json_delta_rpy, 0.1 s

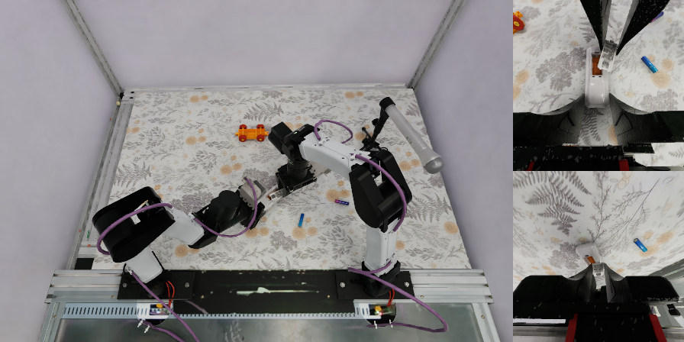R 273 -66 53, 0 -2 -100, -90 -43 1, 23. L 235 17 19, 59 -67 -44, -75 -66 1, 46. Camera -179 -5 954, 50 3 -86, 0 -100 -3

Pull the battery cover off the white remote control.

{"right": {"position": {"x": -1.9, "y": -7.5, "z": -2.2}, "rotation": {"roll": -0.3, "pitch": 0.6, "yaw": 2.9}, "grip": 0.22}, "left": {"grip": 0.01}}
